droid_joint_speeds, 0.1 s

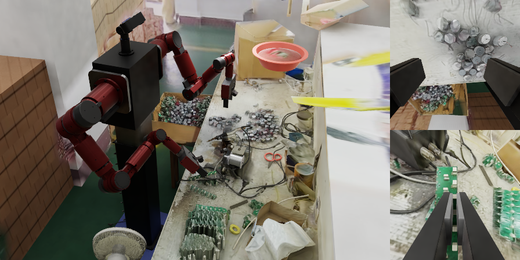R joints 128 -88 14 96 -4 -84 -136, 431 -145 78, 70 15 -70, 46 -84 28, 4. L joints -114 -89 107 -117 -10 140 -24, 373 443 127, 0 3 -100, 2 -100 -3, 78. Camera 877 -1470 1276, -29 77 -56, 94 35 0

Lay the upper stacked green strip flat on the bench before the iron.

[-0.03, 0.04, -0.03, 0.03, -0.07, 0.05, 0.07, 1.00, 0.00, 0.00, 0.00, 0.00, 0.00, 0.00, 0.00, 0.00]
